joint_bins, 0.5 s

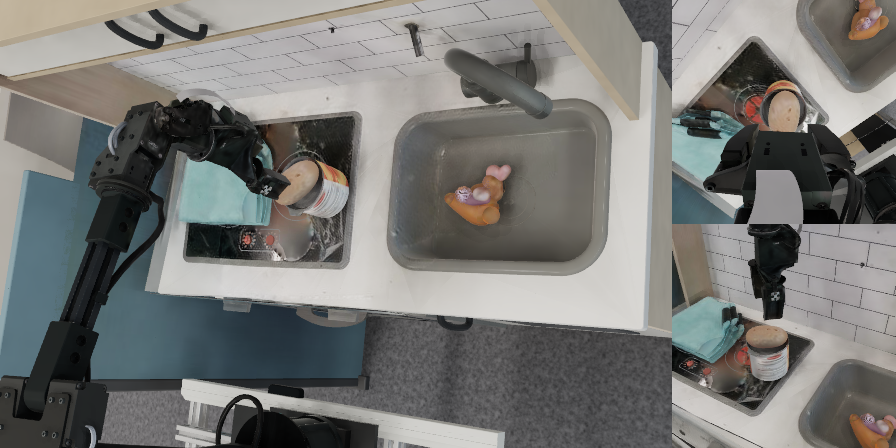R joints 4 7 10 1 74 46, 314 12 186, -2 0 -100, -68 -74 2, 49. Camera 146 -501 770, 14 57 -81, 9 -82 -56

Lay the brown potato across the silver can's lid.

done
